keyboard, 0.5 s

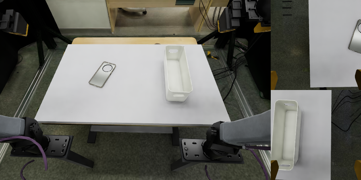R 305 244 382, -1 88 47, 100 1 0, 93. L -403 248 394, 2 90 44, 100 -1 -2, 93. Camera 625, -2 83 56, 100 2 0

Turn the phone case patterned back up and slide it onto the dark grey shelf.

L> d41 f41 w9 i1 e4
